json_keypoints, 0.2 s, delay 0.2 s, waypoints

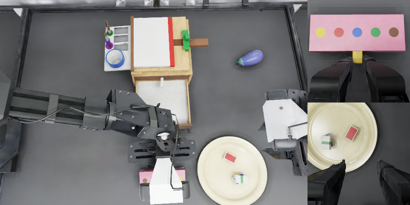R -36 -217 166, 0 34 -94, 100 -1 0, 38. L -80 -4 48, -30 -1 -95, -4 100 0, 12. Camera -116 8 679, 30 1 -95, -1 -100 -1
{"right": {"points": [-36.6, -258.0, 279.1, -65.1, -216.8, 166.3, -7.3, -217.5, 166.3]}, "left": {"points": [-44.0, -3.1, 162.4, -80.2, 11.5, 47.8, -78.9, -20.1, 47.7]}}

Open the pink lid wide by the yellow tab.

{"right": {"points": [-35.5, -256.9, 279.6, -64.4, -216.4, 166.6, -6.9, -217.1, 166.3]}, "left": {"points": [-100.2, -5.7, 177.7, -95.9, 3.8, 57.7, -95.3, -16.2, 57.8]}}
